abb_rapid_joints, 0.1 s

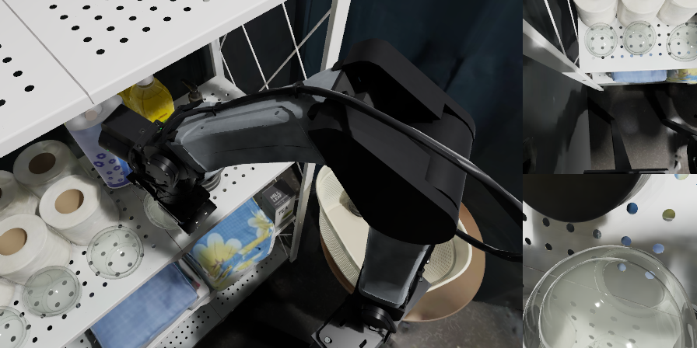R joints 23 101 65 -34 2 102, 356 -60 59, 32 10 -94, -93 -16 -33, 91. L joints 21 63 90 -91 10 19, 194 247 309, 47 -2 -88, -1 -100 2, 98. Camera 38 2 599, 40 -35 -85, -66 -75 0
T_ROB_R: MoveAbsJ [23.1,101.2,64.9,-34.3,1.7,102.4], vmax, fine, tool0;
T_ROB_R: g_MoveTo 91.3;
T_ROB_L: MoveAbsJ [20.9,63.1,89.9,-90.8,10.4,18.6], vmax, fine, tool0;
T_ROB_L: g_MoveTo 98.1;

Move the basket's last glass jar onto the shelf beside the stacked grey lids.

T_ROB_R: MoveAbsJ [22.1,107.9,71.2,-28.2,0.1,99.3], vmax, fine, tool0;
T_ROB_R: g_MoveTo 85.0;
T_ROB_L: g_MoveTo 98.2;
